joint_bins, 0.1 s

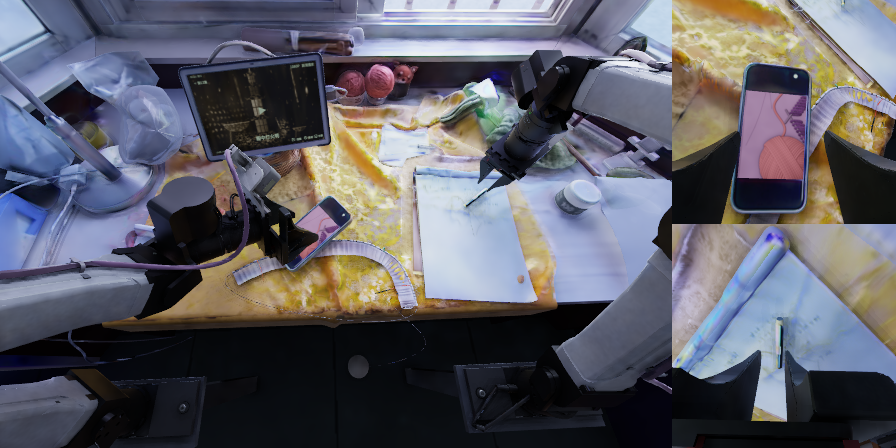R joints -2 115 90 -57 9 52, 389 -344 55, 12 -17 -98, -82 -58 -1, 22. L joints -33 89 29 40 24 -10, 287 53 82, 49 -81 -32, -76 -58 30, 76. Camera 55 4 547, 44 -3 -90, -4 -100 2

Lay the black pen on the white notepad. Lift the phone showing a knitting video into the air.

134 128 131 130 114 134 110 127 134 127 135 127 131 255
